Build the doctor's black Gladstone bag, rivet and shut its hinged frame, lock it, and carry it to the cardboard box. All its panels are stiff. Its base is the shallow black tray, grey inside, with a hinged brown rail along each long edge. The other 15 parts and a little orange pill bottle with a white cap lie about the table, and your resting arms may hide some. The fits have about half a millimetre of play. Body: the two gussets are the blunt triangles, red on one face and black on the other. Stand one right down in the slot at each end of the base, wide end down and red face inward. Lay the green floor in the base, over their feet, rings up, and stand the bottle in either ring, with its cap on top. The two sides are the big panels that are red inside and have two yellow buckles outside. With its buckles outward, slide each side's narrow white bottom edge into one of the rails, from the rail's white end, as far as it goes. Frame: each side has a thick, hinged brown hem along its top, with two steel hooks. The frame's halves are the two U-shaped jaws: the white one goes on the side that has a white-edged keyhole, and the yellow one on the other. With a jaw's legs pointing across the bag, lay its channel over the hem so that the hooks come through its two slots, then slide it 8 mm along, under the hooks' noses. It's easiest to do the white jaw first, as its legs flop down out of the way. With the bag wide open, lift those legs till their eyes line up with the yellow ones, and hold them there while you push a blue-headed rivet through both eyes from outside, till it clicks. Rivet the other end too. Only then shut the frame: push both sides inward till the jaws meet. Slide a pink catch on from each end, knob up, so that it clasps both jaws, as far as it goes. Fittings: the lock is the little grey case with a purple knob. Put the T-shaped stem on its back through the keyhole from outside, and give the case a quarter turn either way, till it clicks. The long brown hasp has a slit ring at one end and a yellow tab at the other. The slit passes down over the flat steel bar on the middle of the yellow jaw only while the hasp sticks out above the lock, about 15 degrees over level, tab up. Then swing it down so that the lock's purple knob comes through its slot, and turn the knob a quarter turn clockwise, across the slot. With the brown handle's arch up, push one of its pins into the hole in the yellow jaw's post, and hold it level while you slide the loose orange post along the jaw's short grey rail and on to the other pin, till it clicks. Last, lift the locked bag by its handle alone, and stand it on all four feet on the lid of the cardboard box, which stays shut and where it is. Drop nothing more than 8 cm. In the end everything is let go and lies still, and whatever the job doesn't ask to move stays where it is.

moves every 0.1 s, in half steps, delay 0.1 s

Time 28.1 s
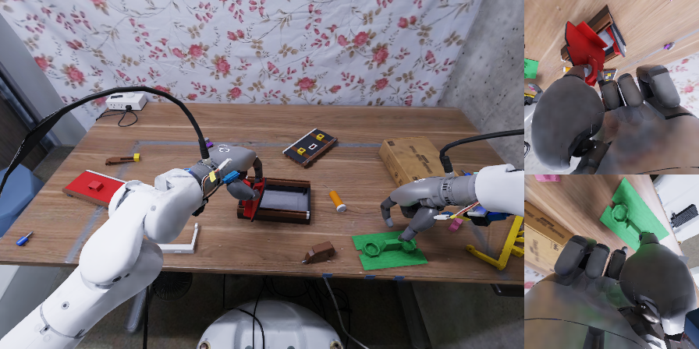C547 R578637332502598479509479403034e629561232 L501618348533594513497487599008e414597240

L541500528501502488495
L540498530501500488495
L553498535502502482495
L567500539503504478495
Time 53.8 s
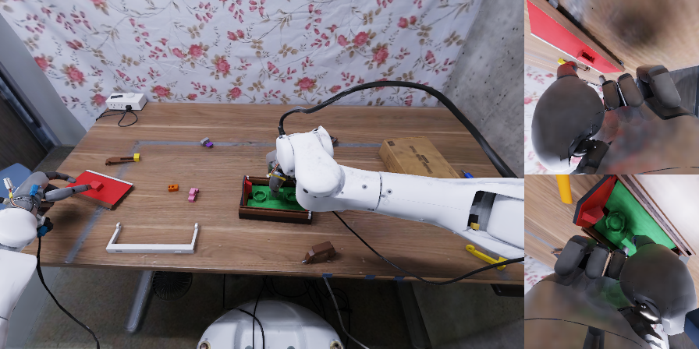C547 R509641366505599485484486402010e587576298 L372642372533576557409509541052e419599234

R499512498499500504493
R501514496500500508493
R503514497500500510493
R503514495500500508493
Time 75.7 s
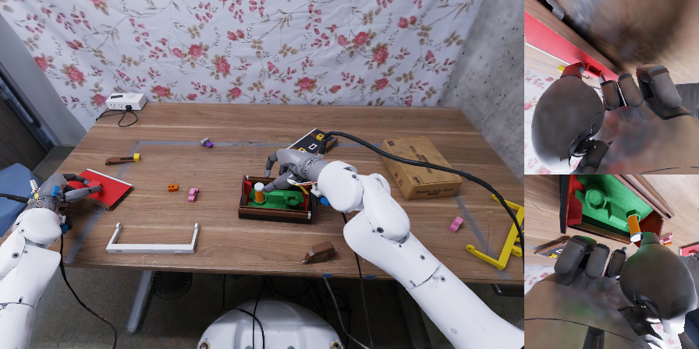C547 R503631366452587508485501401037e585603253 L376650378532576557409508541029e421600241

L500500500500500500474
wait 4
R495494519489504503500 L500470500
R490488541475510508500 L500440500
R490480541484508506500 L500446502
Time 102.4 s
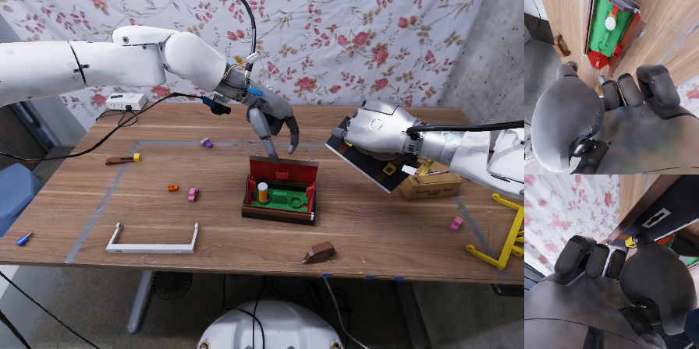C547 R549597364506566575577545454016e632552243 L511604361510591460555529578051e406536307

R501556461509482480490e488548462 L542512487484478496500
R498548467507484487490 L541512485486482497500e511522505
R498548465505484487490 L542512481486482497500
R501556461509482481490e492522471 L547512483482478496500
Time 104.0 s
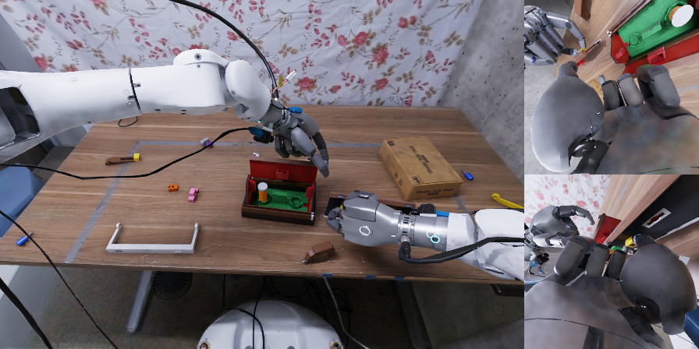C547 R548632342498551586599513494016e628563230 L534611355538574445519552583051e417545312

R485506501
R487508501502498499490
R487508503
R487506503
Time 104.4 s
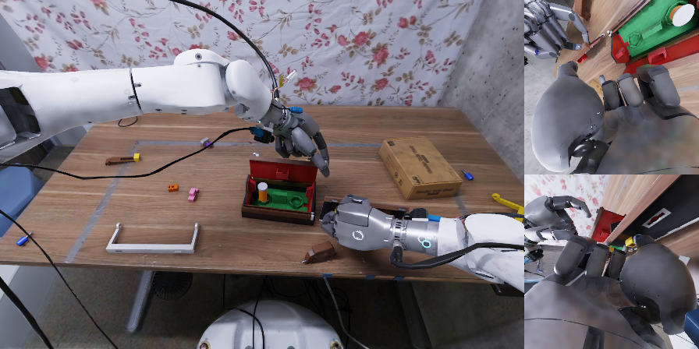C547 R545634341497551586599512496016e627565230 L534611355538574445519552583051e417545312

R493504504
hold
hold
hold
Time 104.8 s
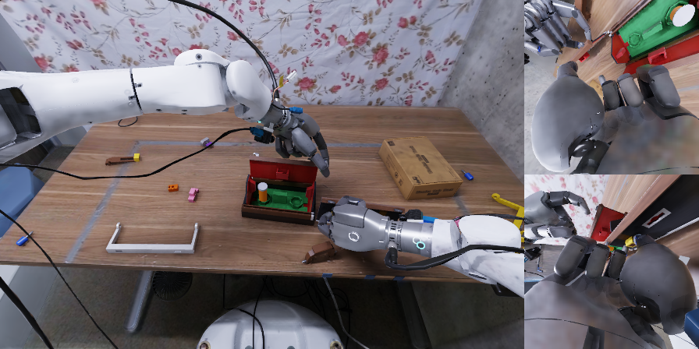C547 R544634341497551586599513496016e626567231 L534611355538574445519553583051e417545312

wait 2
R499498506498498500490
R495498511
R492496515496498499490
R491496510
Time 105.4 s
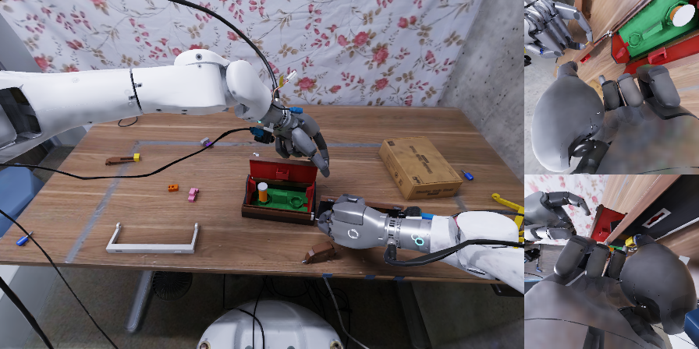C547 R544634343497552585599512496016e626567232 L534611355538574445519553583051e417545312

R496494507
R497496503
hold
hold
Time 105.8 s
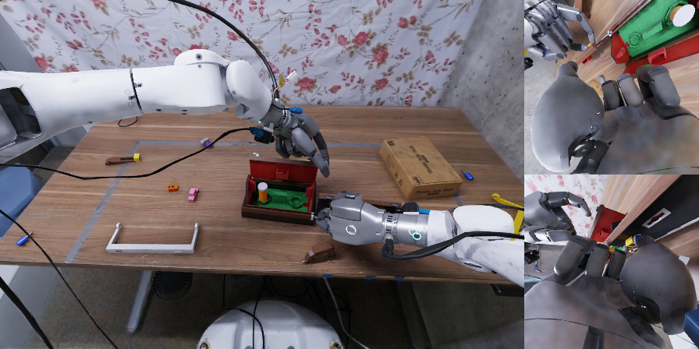C547 R543634344497552585599512496016e626568234 L534611355538574445519553583051e417545312

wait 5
R498500500498500500490
R496502501
R495498503
R498496501
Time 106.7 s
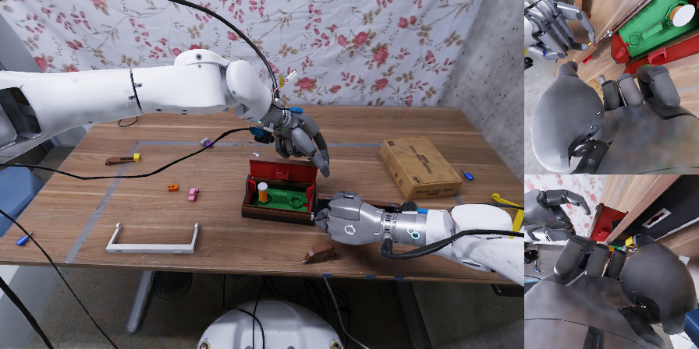C547 R542634344497553585599512496016e626568235 L534611355538574445519553583051e417545312

R498498500
hold
R499504498
R499506498
R498504500
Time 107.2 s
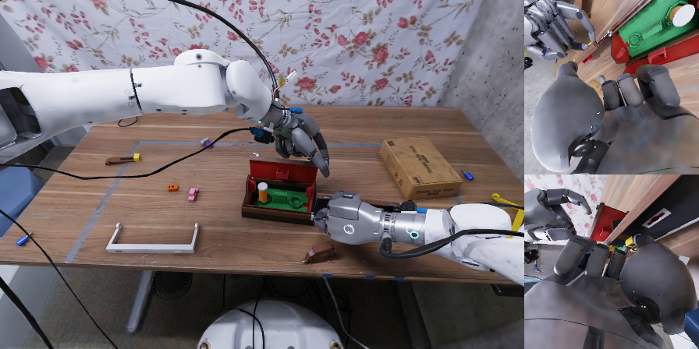C547 R542634344497553585599512496016e626568235 L534611355538574445519553583051e417545312

hold
R500498502
R500496502
R499498504
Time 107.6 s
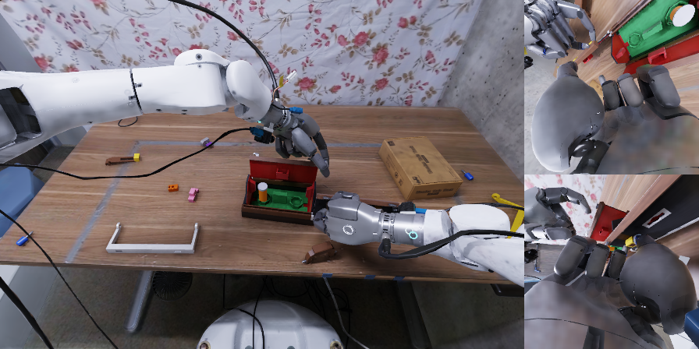C547 R542634344497553585599512496016e626568235 L534611355538574445519553583051e417545312

R499498504
R500500502
R500504500
R498504500
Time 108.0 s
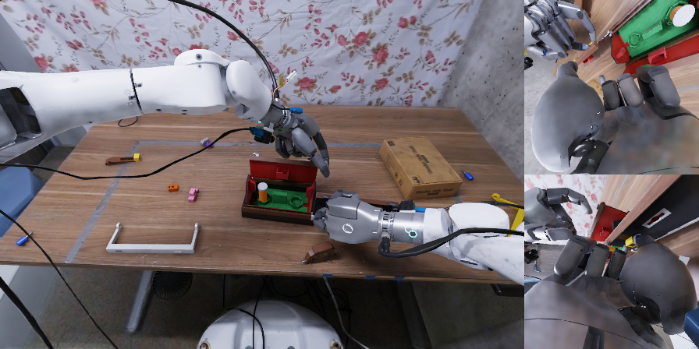C547 R542634344497553585599512496016e626568235 L534611355538574445519553583051e417545312

hold
R496500501
R494500501
R489498502
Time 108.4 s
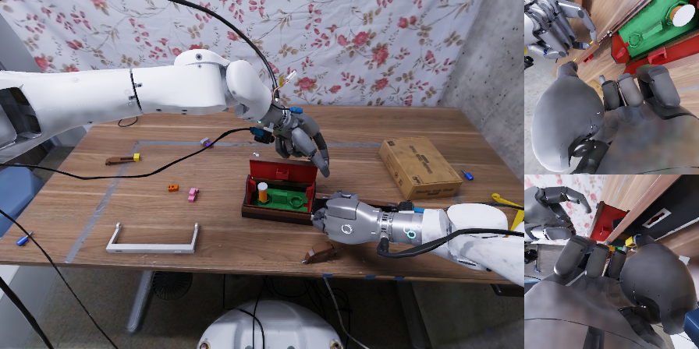C547 R541634344497553585599512496016e626569235 L534611355538574445519553583051e417545312

R489500502
R494500501
hold
hold
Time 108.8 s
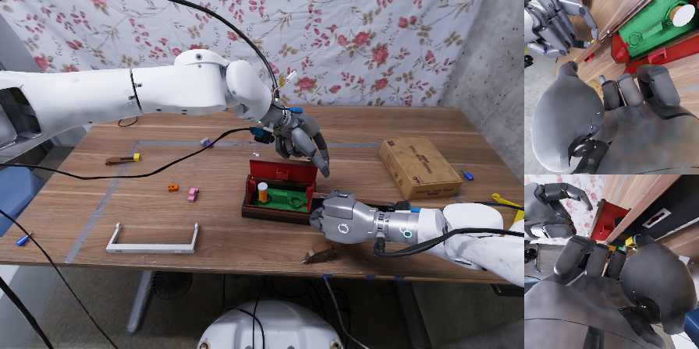C547 R540634344497553585599512496016e625570236 L534611355538574445519553583051e417545312

hold
R491500502496500499514
R483498502496500499506
R468498507498500500507
R453498507
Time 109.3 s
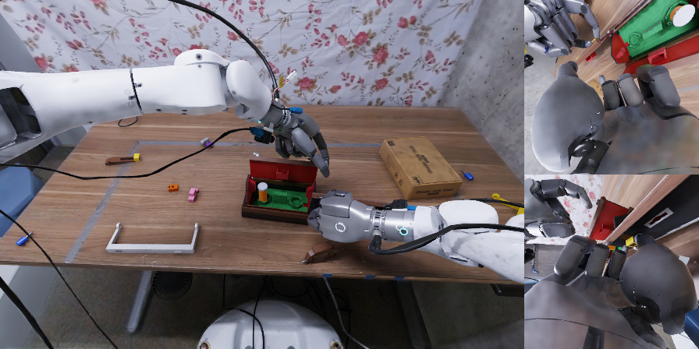C547 R538634345498554584599511496019e624571238 L534611355538574445519553583051e417545312

R444496509
R441494513
R441492515
R441492515
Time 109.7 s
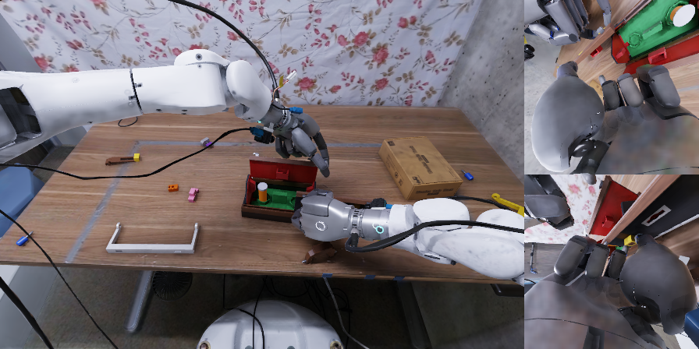C547 R528635346498555583599510495020e620578242 L534611355538574445519553583051e417545312

R441492513
R441494513
R439494512
R441494513
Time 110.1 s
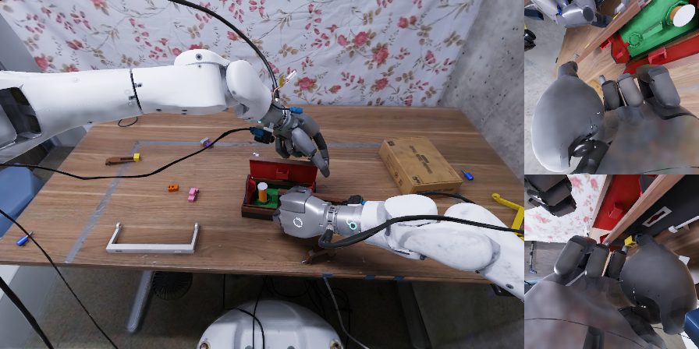C547 R516634348498555584599511496020e613585248 L534611355538574445519553583051e417545312

R441496513e469524536
R444496511e469522536
R463496508
R468496507
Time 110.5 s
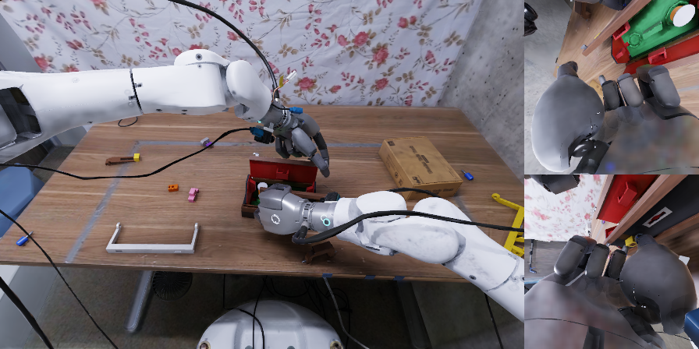C547 R507634349497555584599511496020e608590253 L534611355538574445519553583051e417545312

R471500509
R468500507
R478500505
R483500504
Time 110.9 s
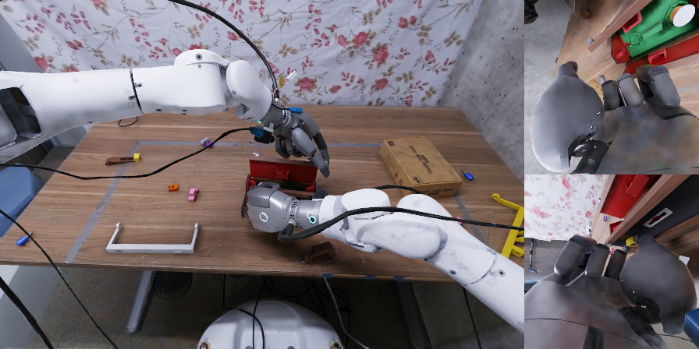C547 R501634350497554584599511496020e604592256 L534611355538574445519553583051e417545312

R485502505
R483502502
R487502503
R487502503
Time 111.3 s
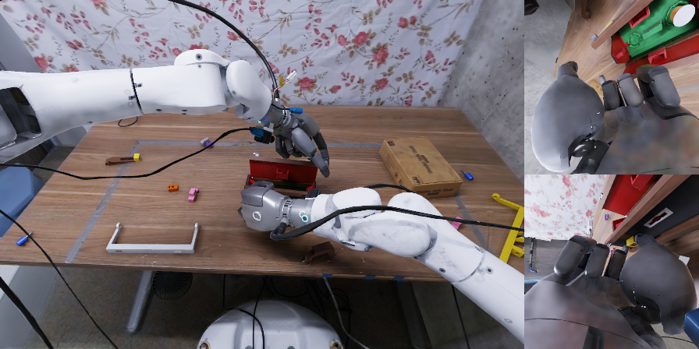C547 R498634351497554584599511496020e601594257 L534611355538574445519553583051e417545312

R487502503
R489502503
R493502502
hold
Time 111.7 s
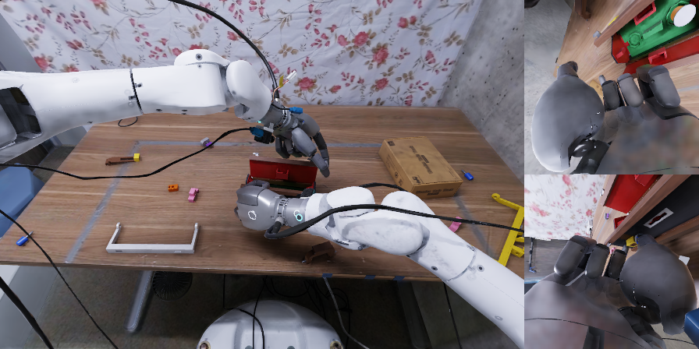C547 R496634352497554584599511496020e599595258 L534611355538574445519553583051e417545312

hold
hold
hold
R500502498498500500520
R500502498498500500520
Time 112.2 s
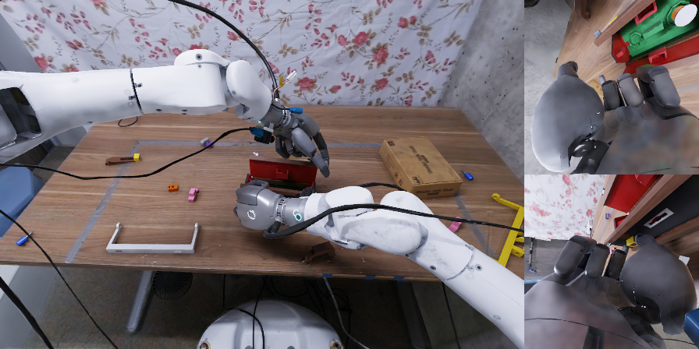C547 R496634352497554584599511496025e599595258 L534611355538574445519553583051e417545312

R502500500500500500511
hold
hold
hold
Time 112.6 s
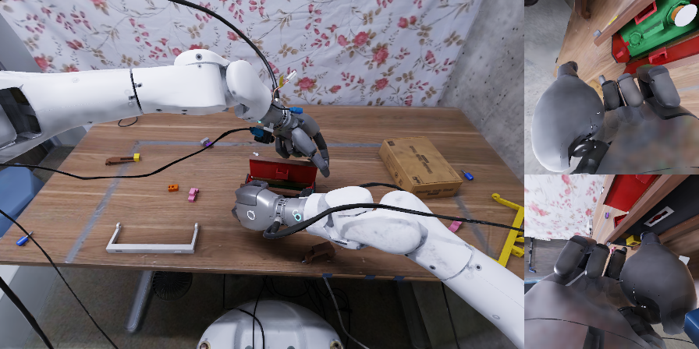C547 R496634351497555584599511496039e599595258 L534611355538574445519553583051e417545312

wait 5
R499492487 L513474505502502490500
R500484473 L526446510506504483500
R500478465 L531432518509502478500
R500486473 L519452515506500485500
R500486473 L513454513506502483500
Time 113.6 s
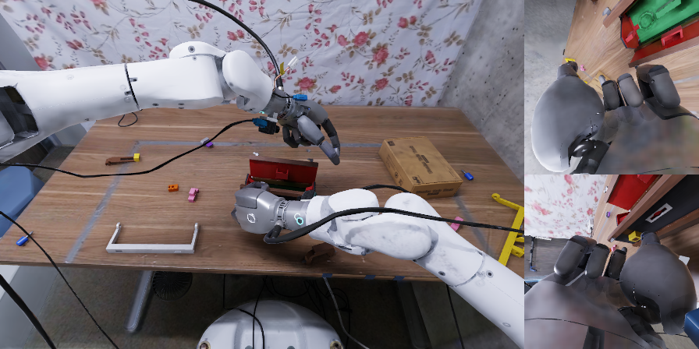C547 R496630347497554584599511496039e600594256 L540601357545571447526546585051e416545311

R502484467 L514442518509502480500
R499480461 L512430528510500476500
R500488473 L504456519506500485500
R499496487 L492458523508500485500
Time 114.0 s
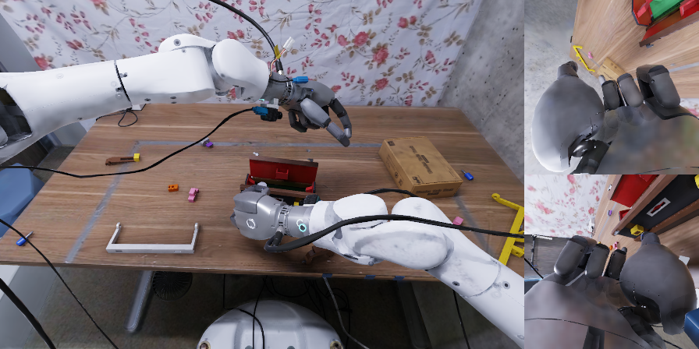C547 R496627342497554584599511496039e602594254 L543590360553568449534538586051e414546310

L487446528511498480500
L482434539514496477500
L464446541515494481500
L449458539514492483500
